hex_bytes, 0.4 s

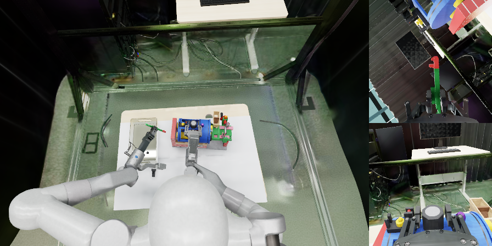R 26 1027 487, 7 -1 100, 100 1 -7, 41. L -171 981 440, 39 14 91, -56 82 11, 14. Camera 1229, -2 90 43, 100 2 0

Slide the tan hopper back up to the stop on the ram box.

87C88C61F91E72E7286E4800800800800800800FFF
